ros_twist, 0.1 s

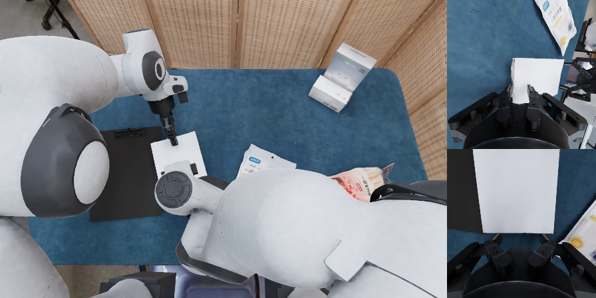R 291 91 46, 12 3 -99, 30 -95 1, 85. L 494 163 69, -48 -17 -86, -82 -25 51, 36. Camera 146 -12 837, 38 1 -93, 3 -100 0

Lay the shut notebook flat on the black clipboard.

right_twist: {linear: {x: 0.090, y: 0.079, z: 0.003}, angular: {x: 0.01, y: 0.02, z: 1.41}}
right_gripper: {position: 0.085}
left_twist: {linear: {x: -0.090, y: 0.274, z: -0.001}, angular: {x: -0.01, y: -0.01, z: 1.43}}
left_gripper: {position: 0.036}
